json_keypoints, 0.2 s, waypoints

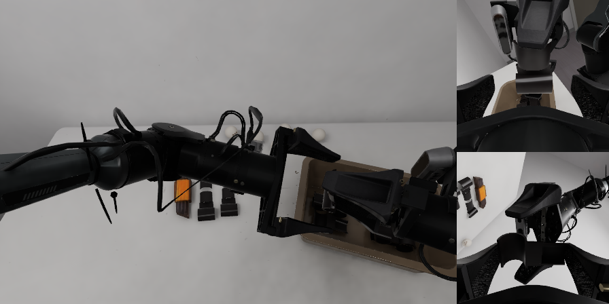R 198 -104 300, 49 85 -18, -28 35 89, 80. L 208 -95 284, -15 -96 -23, -89 24 -39, 93. Camera 17 31 586, 66 1 -75, 0 -100 -2
{"right": {"points": [139.1, -206.2, 322.0, 212.4, -121.7, 255.7, 184.1, -86.4, 344.8]}, "left": {"points": [226.0, 20.4, 311.9, 157.4, -81.5, 262.0, 257.7, -108.2, 306.3]}}

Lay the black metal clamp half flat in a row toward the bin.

{"right": {"points": [139.5, -206.3, 321.9, 210.7, -119.5, 260.6, 185.4, -88.2, 339.7]}, "left": {"points": [225.3, 20.8, 311.0, 180.6, -87.5, 272.0, 232.6, -101.4, 294.8]}}
